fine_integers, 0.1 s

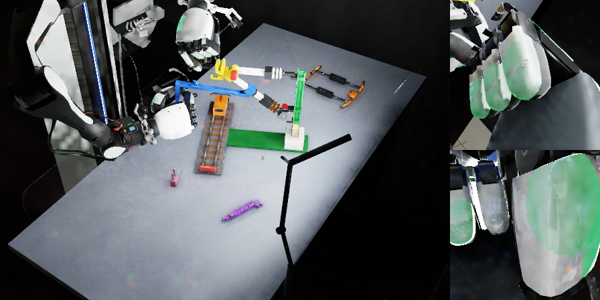R 255 4 158, -38 81 44, -89 -45 6, 12, tips 34 90 71, 35 53 75, 22 75 8, 38 73 -4, 53 71 -16. L 310 33 247, -21 -8 -97, 40 -92 -1, 12, tips 28 -92 77, 26 -53 78, 19 -74 16, 36 -73 4, 52 -73 -7. Camera 999 -866 1044, -40 59 -70, 83 56 0
25542,393,15769,-10907,7434,18198,1178,3397,9041,7065,3458,5345,7471,2174,7505,826,3809,7264,-436,5334,7077,-1611,30992,3343,24698,30246,6369,-3453,1211,2761,-9222,7686,2613,-5310,7808,1908,-7376,1603,3553,-7334,425,5177,-7321,-742

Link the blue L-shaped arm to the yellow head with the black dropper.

25533,394,15777,-10917,7426,18201,0,3409,9063,7064,3459,5327,7478,2177,7505,830,3809,7264,-436,5333,7077,-1612,31426,3287,24385,30234,6355,-3752,161,2757,-9253,7695,2613,-5298,7813,1908,-7376,1602,3552,-7334,424,5177,-7321,-742
